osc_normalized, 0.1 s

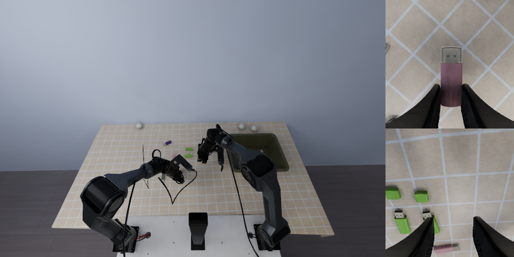R 366 -28 64, 0 31 -95, -100 3 1, 41. L 271 90 47, 22 -24 -95, -73 -69 1, 19. Camera -70 9 866, 62 0 -78, -1 -100 -1

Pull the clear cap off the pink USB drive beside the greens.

[0.000, 0.000, 0.000, 0.000, 0.000, 0.000, 0.16, 0.055, -0.019, 0.003, -0.009, 0.000, -0.105, 1.00]
